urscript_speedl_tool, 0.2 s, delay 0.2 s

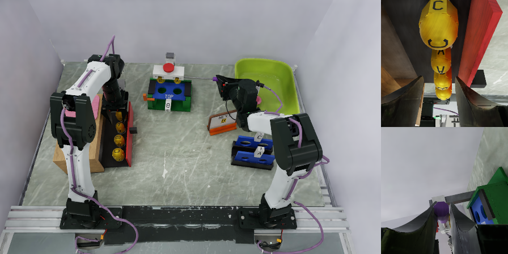R 145 766 679, -20 21 96, -1 98 -22, 16. L -254 852 530, -1 100 -10, 100 1 7, 44. Camera 946, 3 86 51, 100 -4 0

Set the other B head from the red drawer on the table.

speedl(in_tool([0.000, 0.000, 0.000, 0.00, 0.00, 0.00]), a=5) # right
rq_move(229) # right
speedl(in_tool([-0.065, 0.003, 0.013, -0.09, 0.01, 0.01]), a=5) # left
rq_move(129) # left
